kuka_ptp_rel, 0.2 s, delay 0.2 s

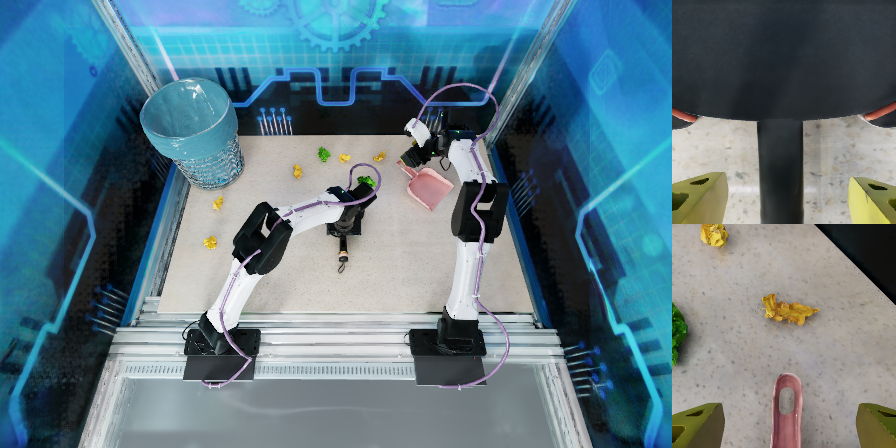R joints -3 132 116 -39 -30 -46, 579 -245 138, 52 48 -71, 76 -64 12, 56. L joints -47 131 102 -50 -10 -47, 345 -27 27, 24 0 -97, 0 -100 0, 52. Camera -171 -9 967, 50 1 -87, 0 -100 -1

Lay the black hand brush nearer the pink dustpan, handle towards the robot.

L: PTP_REL {A1 -0.03, A2 -1.60, A3 0.54, A4 -1.53, A5 0.02, A6 -0.01}
L: GRIP(52.2)
